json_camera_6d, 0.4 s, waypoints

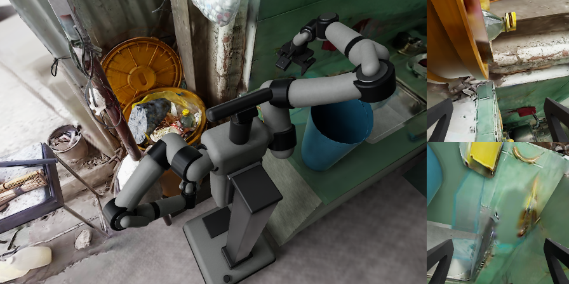R 320 -298 1022, 8 48 88, -71 -59 38, 89. L -85 35 1160, 8 -88 46, 10 -45 -88, 90. Base. Camera 991, -1 -55 -83
{"right": {"position": [0.320, -0.298, 1.022], "rotation": [-0.695, 0.656, -0.294, -0.715, -0.585, 0.383], "gripper": 0.089}, "left": {"position": [-0.085, 0.035, 1.160], "rotation": [-0.992, -0.117, -0.056, 0.104, -0.454, -0.885], "gripper": 0.090}, "base": [0.000, 0.000, 0.000]}

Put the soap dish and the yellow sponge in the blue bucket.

{"right": {"position": [0.320, -0.298, 1.022], "rotation": [-0.694, 0.657, -0.295, -0.715, -0.585, 0.383], "gripper": 0.090}, "left": {"position": [-0.085, 0.035, 1.160], "rotation": [-0.991, -0.118, -0.056, 0.104, -0.454, -0.885], "gripper": 0.090}, "base": [-0.005, 0.002, -0.041]}
